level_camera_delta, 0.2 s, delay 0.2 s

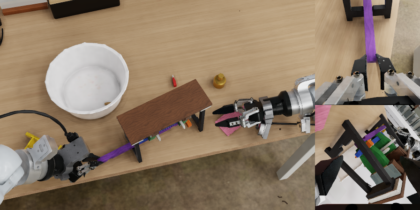R 157 940 434, -97 22 -13, -5 -66 -75, 79. L -153 974 327, 57 76 31, 48 0 -88, 14. Camera 1010, 0 89 45, 100 0 0

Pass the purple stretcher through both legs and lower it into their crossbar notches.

R500500500500500500501 L514500507500500500486
